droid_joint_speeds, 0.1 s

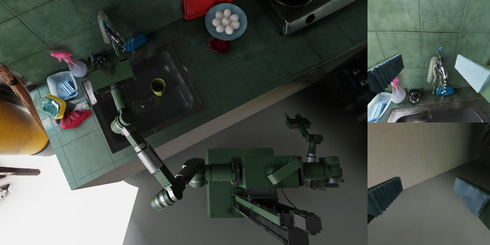R joints 83 -75 -80 -116 19 63 -2, 506 -408 -576, 75 0 -66, 0 -100 0, 86. L joints -113 69 125 -83 -22 -20 -130, 540 746 354, 93 36 1, 36 -93 0, 86. Torso joints 233. Base. Head 31 6. Camera 91 445 1131, 21 0 -98, -1 -100 0

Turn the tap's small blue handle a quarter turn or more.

[0.00, 0.00, 0.00, 0.00, 0.00, 0.00, 0.00, 0.00, 0.06, -0.04, -0.02, 0.05, -0.02, 0.00, 0.00, 0.00, 0.000, 0.000, 0.000, 0.00, 0.00, 0.00]
